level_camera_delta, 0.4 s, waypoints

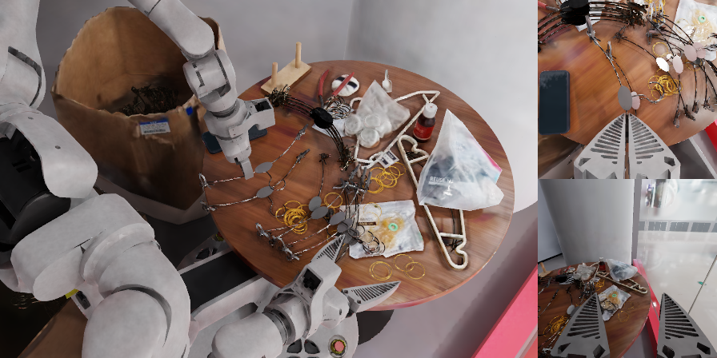R 178 892 466, 69 36 63, 68 -2 -73, 119. L -52 1022 769, 17 98 4, 38 -2 -93, 2. Camera 1104, 0 80 59, 100 0 0

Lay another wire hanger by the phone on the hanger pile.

L579471434487487494498
